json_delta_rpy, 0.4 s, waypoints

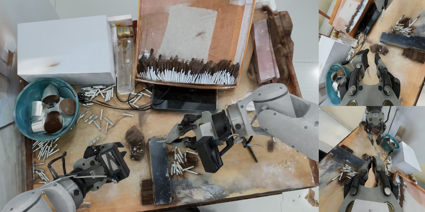R 315 4 116, -15 95 -28, 85 27 45, 2. L 308 125 89, 55 -62 -56, -84 -38 -39, 15. Camera 221 35 837, 24 -2 -97, -10 -99 0

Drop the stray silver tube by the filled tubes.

{"right": {"position": {"x": -10.6, "y": -63.8, "z": -21.5}, "rotation": {"roll": -5.6, "pitch": 1.5, "yaw": -6.7}, "grip": 0.00}, "left": {"position": {"x": 12.4, "y": 33.9, "z": -15.0}, "rotation": {"roll": 5.1, "pitch": 7.2, "yaw": 7.8}}}
